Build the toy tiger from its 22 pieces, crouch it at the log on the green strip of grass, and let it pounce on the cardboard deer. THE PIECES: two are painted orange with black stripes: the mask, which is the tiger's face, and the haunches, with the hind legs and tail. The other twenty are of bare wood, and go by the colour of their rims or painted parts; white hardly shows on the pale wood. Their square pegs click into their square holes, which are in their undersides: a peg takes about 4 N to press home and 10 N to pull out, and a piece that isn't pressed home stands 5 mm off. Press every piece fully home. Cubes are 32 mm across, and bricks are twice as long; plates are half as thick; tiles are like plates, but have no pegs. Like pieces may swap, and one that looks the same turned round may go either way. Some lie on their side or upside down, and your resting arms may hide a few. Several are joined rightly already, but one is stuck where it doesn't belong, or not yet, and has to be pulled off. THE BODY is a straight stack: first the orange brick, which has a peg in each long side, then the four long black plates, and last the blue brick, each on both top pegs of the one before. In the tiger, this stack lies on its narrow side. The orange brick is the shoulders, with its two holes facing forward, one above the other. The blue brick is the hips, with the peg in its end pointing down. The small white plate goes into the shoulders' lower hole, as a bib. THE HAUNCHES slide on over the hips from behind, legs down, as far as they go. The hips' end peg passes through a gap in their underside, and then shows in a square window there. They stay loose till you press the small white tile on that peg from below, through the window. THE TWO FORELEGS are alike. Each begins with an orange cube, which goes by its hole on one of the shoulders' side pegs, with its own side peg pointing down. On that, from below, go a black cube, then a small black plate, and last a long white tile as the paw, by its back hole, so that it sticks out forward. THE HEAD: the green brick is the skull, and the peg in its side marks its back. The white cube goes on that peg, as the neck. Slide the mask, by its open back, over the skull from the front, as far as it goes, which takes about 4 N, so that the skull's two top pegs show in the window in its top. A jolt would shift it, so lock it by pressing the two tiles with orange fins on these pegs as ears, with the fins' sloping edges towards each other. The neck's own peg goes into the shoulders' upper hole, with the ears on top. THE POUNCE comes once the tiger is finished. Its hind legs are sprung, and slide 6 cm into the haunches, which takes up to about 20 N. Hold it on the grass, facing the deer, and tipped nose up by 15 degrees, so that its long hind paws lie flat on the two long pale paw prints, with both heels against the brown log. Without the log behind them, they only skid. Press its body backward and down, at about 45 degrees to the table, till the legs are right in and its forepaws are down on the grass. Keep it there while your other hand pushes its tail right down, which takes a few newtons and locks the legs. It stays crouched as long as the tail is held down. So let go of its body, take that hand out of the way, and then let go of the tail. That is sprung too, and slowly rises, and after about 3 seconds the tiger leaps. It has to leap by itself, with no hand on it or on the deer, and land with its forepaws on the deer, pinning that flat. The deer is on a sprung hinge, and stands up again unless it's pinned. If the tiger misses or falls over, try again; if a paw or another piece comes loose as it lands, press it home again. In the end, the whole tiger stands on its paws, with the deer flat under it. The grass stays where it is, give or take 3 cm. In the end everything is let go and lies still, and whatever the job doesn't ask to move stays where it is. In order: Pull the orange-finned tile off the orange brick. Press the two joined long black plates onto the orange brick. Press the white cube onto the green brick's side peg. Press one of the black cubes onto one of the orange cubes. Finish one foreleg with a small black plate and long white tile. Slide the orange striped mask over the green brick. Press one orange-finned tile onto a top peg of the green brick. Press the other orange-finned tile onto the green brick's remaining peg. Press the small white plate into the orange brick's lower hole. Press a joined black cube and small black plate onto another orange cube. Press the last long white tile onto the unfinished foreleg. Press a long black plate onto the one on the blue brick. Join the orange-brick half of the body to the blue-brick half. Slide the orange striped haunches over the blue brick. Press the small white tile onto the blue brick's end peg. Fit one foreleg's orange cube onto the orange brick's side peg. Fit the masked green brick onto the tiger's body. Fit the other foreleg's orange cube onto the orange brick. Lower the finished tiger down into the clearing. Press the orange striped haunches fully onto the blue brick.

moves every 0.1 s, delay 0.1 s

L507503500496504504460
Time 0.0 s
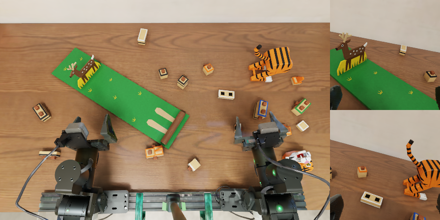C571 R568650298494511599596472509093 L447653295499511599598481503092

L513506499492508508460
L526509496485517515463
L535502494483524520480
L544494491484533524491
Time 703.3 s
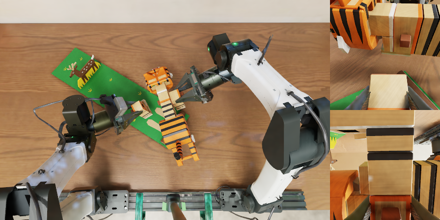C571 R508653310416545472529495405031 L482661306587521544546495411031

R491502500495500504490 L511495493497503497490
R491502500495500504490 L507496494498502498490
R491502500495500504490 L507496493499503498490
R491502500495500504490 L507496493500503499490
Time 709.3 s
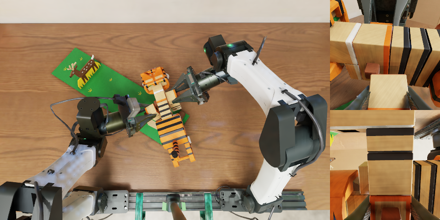C571 R505654310414541470530493405031 L492659302591518537539488409031

R498499498 L500497509
R499500498 L500496509502498500490
R499500498 L500496509502498500490
R499500498 L500497509
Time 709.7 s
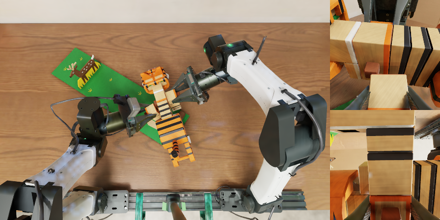C571 R505654310414541470530493405031 L492659303591518537539487409031

R499500498 L500497509
R499500497 L500497508
R499500497 L500497508
R499500497 L500497508502498501490
R499500497 L500497508502498501490
R499500497 L500497508502498501490
R499501497 L500497508502498501490
R499500497 L500497508502498501490
R499501498 L500497508502498501490
R499501498 L500497508502498501490
R499500497 L500497508
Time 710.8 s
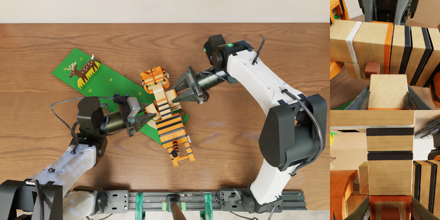C571 R505654310414541470530493405031 L492659303591518537540487409031

R499501497 L500497507
R499501498 L500496507
R499501497 L500495506
R499501497 L500495506
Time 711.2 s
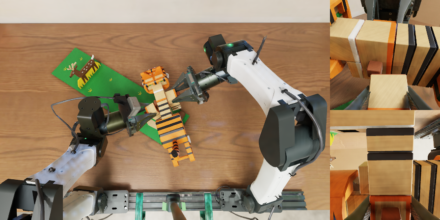C571 R505654310414541470530493405031 L492659303591518538541487410031

R499501498 L499498501
R499501497 L498501496500501500490
R499501497 L496502495
R499501497 L494502495
R500501498 L494501495
R500501498 L494500494
R500501498 L485500499503499500490
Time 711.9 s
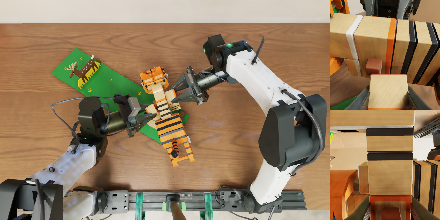C571 R505653310414540470530493405031 L492660303591519537540486410031

R501502499 L476501503505497501490
R502502499 L476502501504498501490
R502502500 L481501497504500501490
R502502500 L490498496504502500490
